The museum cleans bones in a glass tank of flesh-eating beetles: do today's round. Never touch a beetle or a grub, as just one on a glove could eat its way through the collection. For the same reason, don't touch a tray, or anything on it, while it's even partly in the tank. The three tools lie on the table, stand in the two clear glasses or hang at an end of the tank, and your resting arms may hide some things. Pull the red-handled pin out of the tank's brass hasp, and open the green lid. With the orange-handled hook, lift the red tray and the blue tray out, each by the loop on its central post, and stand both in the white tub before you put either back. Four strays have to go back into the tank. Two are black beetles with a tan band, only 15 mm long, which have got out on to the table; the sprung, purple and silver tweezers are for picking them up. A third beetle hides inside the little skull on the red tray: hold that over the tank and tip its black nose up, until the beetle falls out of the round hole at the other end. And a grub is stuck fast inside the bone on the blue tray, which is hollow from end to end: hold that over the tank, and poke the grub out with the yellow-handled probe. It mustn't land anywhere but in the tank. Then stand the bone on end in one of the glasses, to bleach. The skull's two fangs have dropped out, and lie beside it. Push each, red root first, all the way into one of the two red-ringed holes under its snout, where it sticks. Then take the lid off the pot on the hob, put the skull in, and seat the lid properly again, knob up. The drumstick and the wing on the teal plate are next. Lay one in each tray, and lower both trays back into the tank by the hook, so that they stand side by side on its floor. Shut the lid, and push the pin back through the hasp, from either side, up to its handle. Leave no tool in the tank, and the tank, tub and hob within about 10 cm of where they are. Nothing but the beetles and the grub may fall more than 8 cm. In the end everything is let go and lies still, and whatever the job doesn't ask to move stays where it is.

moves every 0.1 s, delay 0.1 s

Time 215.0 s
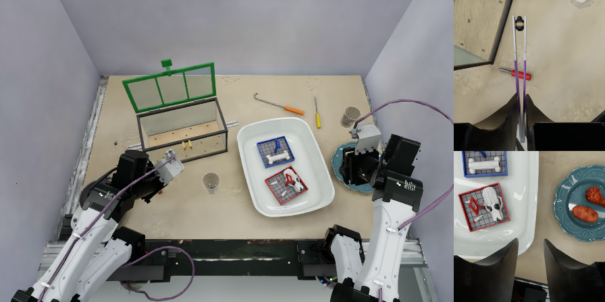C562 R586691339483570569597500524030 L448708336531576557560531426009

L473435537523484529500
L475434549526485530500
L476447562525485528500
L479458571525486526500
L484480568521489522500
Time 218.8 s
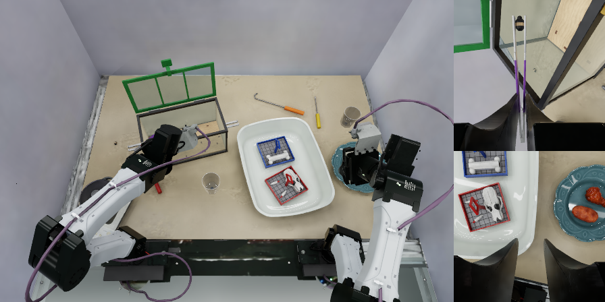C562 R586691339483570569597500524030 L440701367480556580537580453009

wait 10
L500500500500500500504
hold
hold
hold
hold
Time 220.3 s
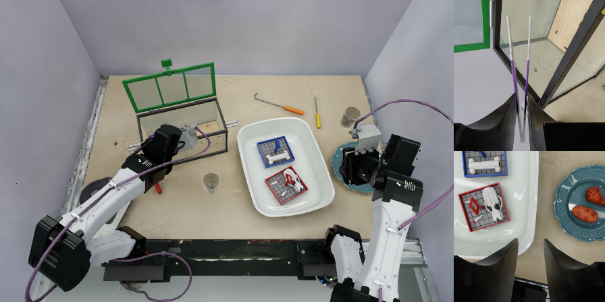C562 R586691339483570569597500524030 L440701367480556580537580453013

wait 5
L500477501504498497500
L501455503508497494500
L497442502505496491500
L494435502502496488500
L481450499496493485500
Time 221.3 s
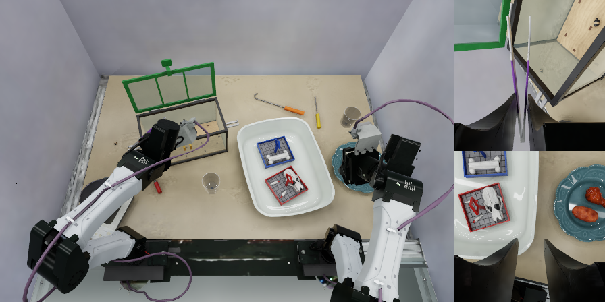C562 R586691339483570569597500524030 L440691369480552583541581459013

L471472495489491483500
L461490493483489478500
L458498494480488473500
L458512496479487469500
L462524496479488467500
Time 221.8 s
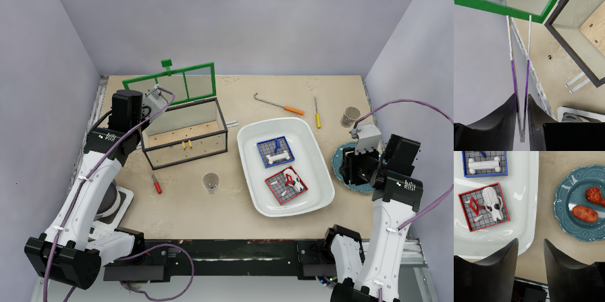C562 R586691339483570569597500524030 L422677370476562575565567465013

L470551496479490467500
L476570498481491467500
L480580500484492469500
L482586502486492470500
L482584506490492472500
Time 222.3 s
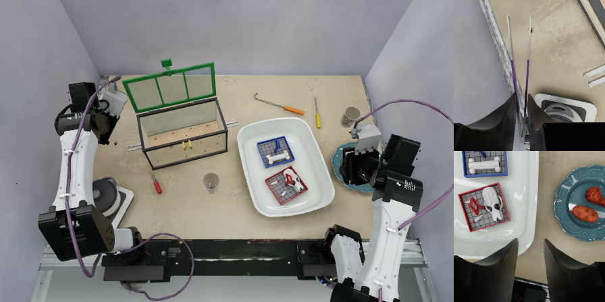C562 R586691339483570569597500524030 L403697367484584552589534472013

L480578510493491473500
L483567511496492476500
L485557512497493479500
L490535516501496484500
L494517519504498488500
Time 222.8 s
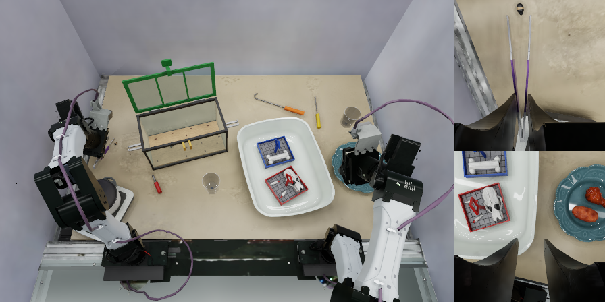C562 R586691339483570569597500524030 L392726367499593538598508483013

L499503517506499491500
L502494516507500493500
L504499506502501494500
L506506495498503495500
L506506494497503495500
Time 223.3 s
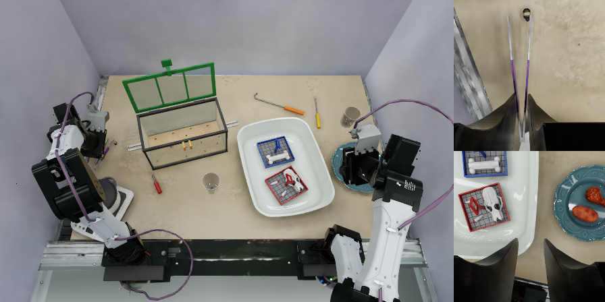C562 R586691339483570569597500524030 L390731369501592539599504486013

L506506494497502495500
L507506495497502494500
L507506495497502494500
L507506495497502494500
L507506495498502494500
L507505495498502495500
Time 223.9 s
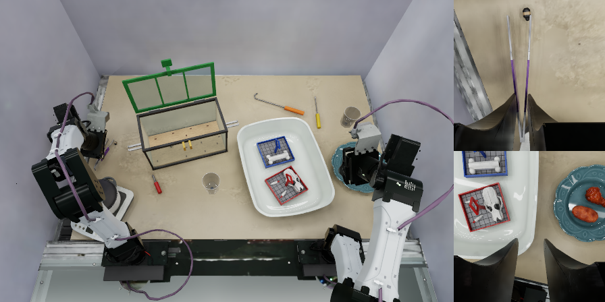C562 R586691339483570569597500524030 L390731369502592538599504485013

L507505495498502495500
L507505495498502494500
L507505495498502494500
L507505495498502495500
L507505495498502495500
L507505495498502494500
L507505495498502494500
L507505495498502495500
L508505496498502495500
L508505496498502494500
L508505496498502494500
L508505496498502495500
L508505496498502495500
L508505496498502494500
L508505496498502494500
L508505496498502495500
L508505496498502495500
L508505496498502494500
L508505496498502494500
L508505496498502495500
L508505496498502495500
L508505496498502494500
L508505496498502494500
L508505496498502494500
L508505496498502495500
L508505496498502495500
L507505496498502495500
L507505496498502495500
L507504496498502495500
L508504496498502495500
L507504496498502495500
L509507498497502494500
L511510500496503494500
L512513502496504493500
L513513504496504493500
L511511505497504494500
L510509506497503494500
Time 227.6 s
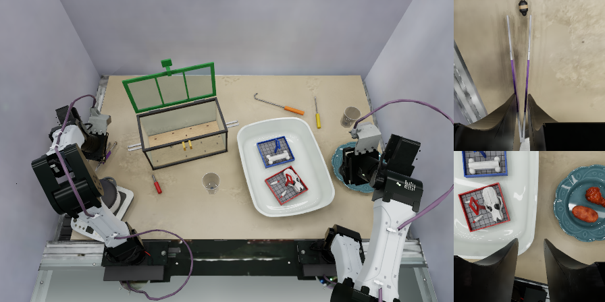C562 R586691339483570569597500524030 L390736367504594534599501485013

L509504507499503495500
L507500508500503496500
L507496508501503496500
L507495508501503496500
L507495508501503496500
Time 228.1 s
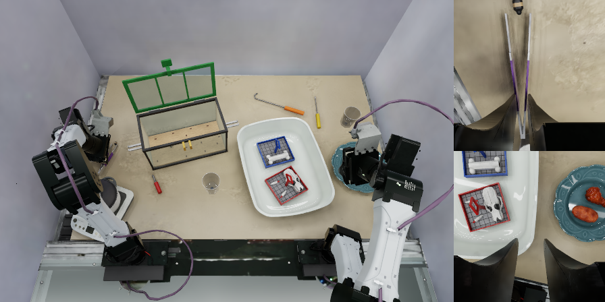C562 R586691339483570569597500524030 L391739367506595531599499484013

L507495507501503496500
L507496506501503496500
L508496506501503496500
L508496506501503496500
L508496506501503496500
L507496506501503496500
L508496506501503496500
L507496506501502496500
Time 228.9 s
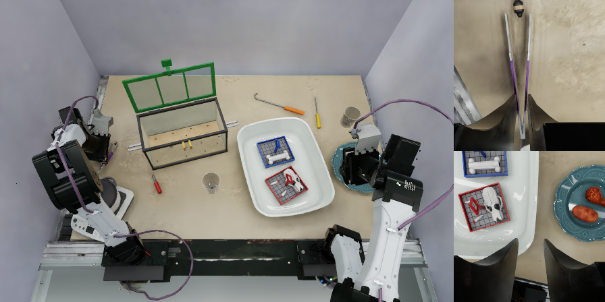C562 R586691339483570569597500524030 L391739368506595531599499484013

L507497504500502497500
L506497504500502497500
L506497504500502497500
L505497503500502497500
L505497503500502497500
L505497503500502497500
L505497503501501497500
L505497504501501497500
L505497504501501497500
L505497504501501497500
L505497504501501497500
L505497504501501497500
L504497503
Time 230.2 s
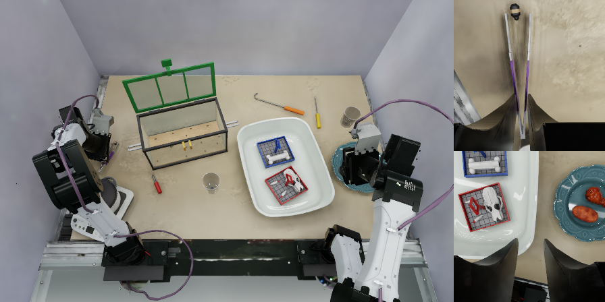C562 R586691339483570569597500524030 L391738369507595532599498483013

L503498502
L503500500
L502501499
hold
hold
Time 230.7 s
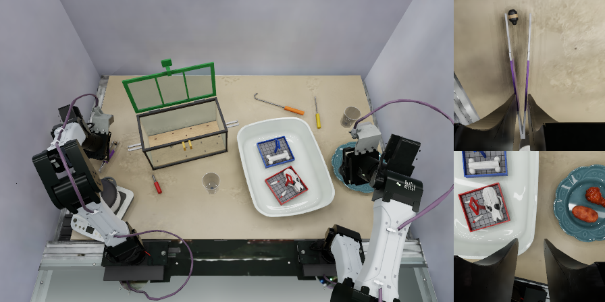C562 R586691339483570569597500524030 L392738369509594533598497482013

hold
L499502501
L497504503
L496503503
L497502502
L498500500
L498499501
L498499501
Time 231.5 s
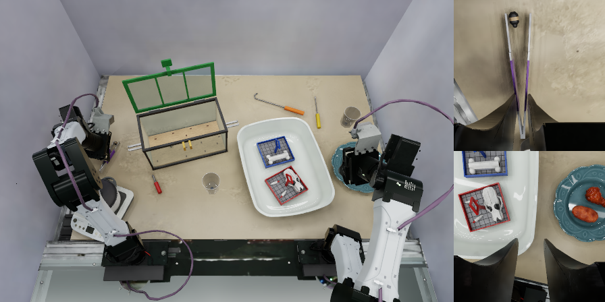C562 R586691339483570569597500524030 L392739370510594532598496482013

L498499501
L498499501
L498499501
L498499501
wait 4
L499502499499499500500
L499504498
L499503498
L499502498
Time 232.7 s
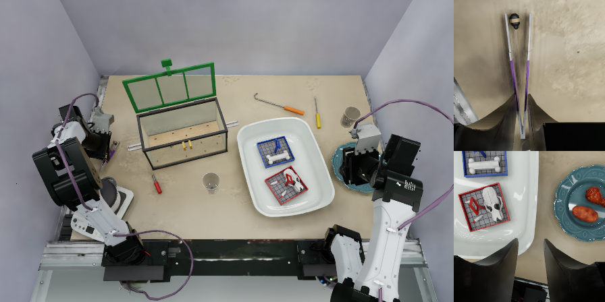C562 R586691339483570569597500524030 L392739370510594532598496482013

L499501498
L499501498
L499502498
L499501498
L499501498
L499501498
L499501498
L499502498
L499501498
L499501498
L499501498
L499501498499499500494
L499501498499499500494
L499501498499499500495
L499501498
L499501498
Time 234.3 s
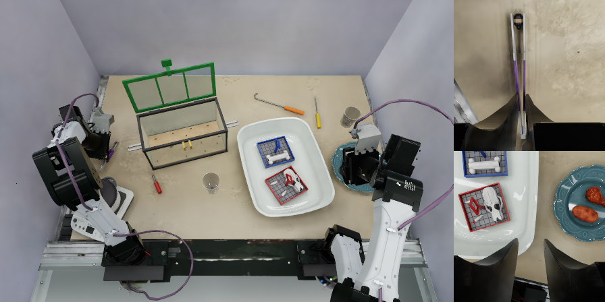C562 R586691339483570569597500524030 L392739370510594532598496482008

L499501498
L499484500501498500500
L498467501503497501500
L499462501503497501500
L498459501504497502500
L499467500503498502500
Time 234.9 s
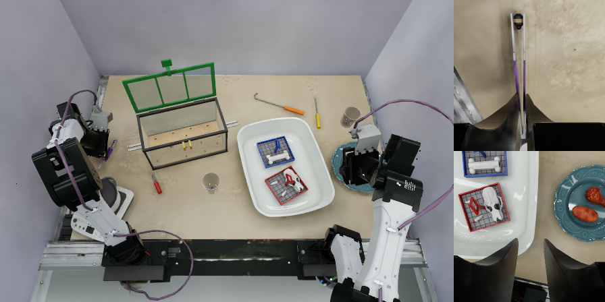C562 R586691339483570569597500524030 L391735371510594531598495483008

L500477498502498501500
L500493497500500500500
L500503496498501500500
L500503498
L500502498
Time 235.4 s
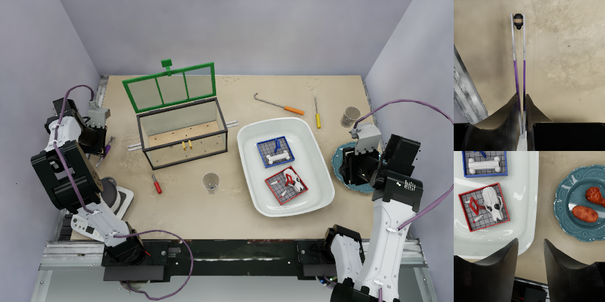C562 R586691339483570569597500524030 L392731370510594532599495484008

L499502498
L499501498
L499501498
L499501498
L499501498
L500501498
L499501498
L500501498
L500501498
L500501498
L500501498
L507487498501499496500
L515474497503497493500
L527458496503497488500
L537442499505496484500
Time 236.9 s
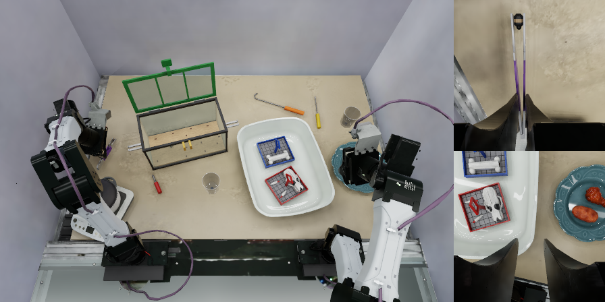C562 R586691339483570569597500524030 L392731369512595530598493483008

L542429500507496481500
L547425497507495479500
L551427492504495477500
L554429489503495475500
L558431487502495473500
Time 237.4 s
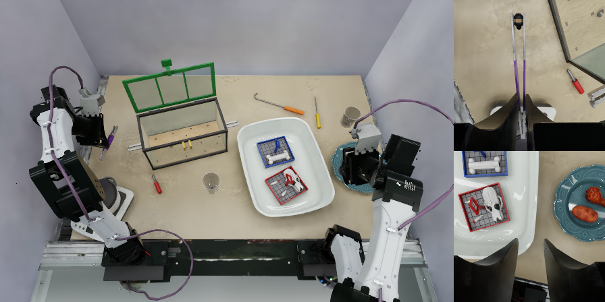C562 R586691339483570569597500524030 L403710369527589536596476489008

L561432486502494470500
L570443484502493465500
L577453484503492461500
L580467484503492459500
L580478484503492457500
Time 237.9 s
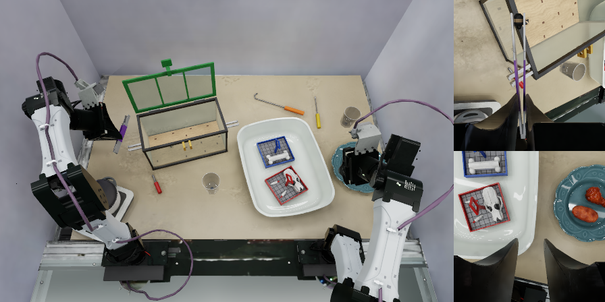C562 R586691339483570569597500524030 L422692365550576541584447496008

L567489492505493462500
L555495498506494468500
L537503504508496477500
L525510508508498484500
L514514509507499489500
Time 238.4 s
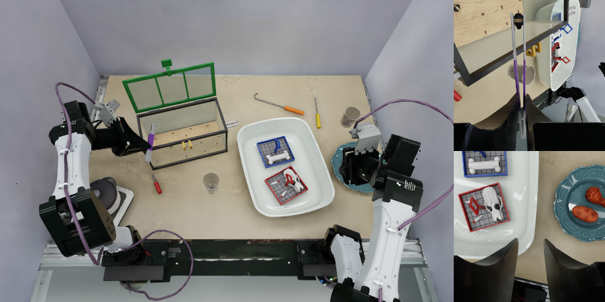C562 R586691339483570569597500524030 L442696359569555546560421505008

L509515509505500492500
L508506507505501494500
L508500505505502495500
L503495506505502498500
L499492506505501500500
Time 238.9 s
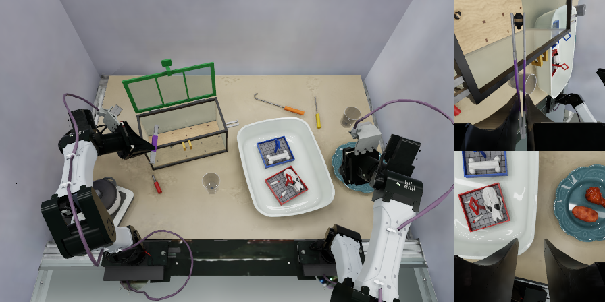C562 R586691339483570569597500524030 L443701362570551550557418504008

L499493505505501500500
L500492505505502500500
L501492504505502500500
L501492504505502500500
L501492504504502500500
L501492504504502499500
